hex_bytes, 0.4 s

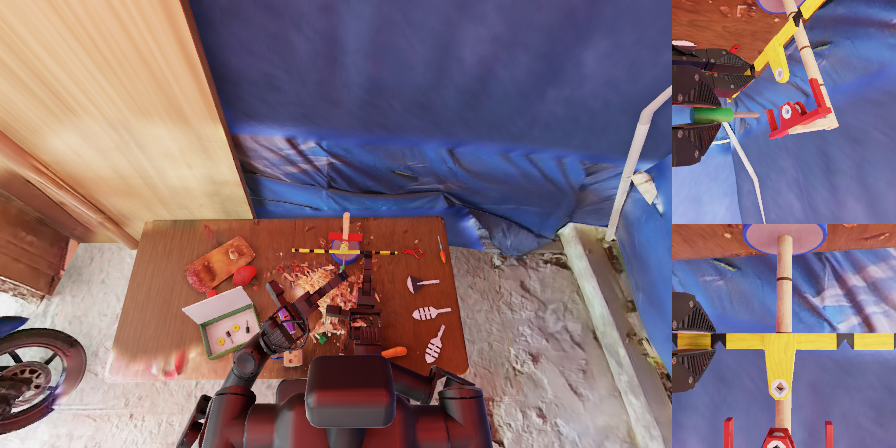R 92 1086 422, 9 2 100, -1 -100 2, 15. L 5 988 319, 72 23 65, 36 -93 -7, 15. Camera 1268, -1 90 44, 100 1 0

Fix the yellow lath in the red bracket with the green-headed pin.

7F786F7FC7F67EE816FFF8807F787B82A8117B6FFF
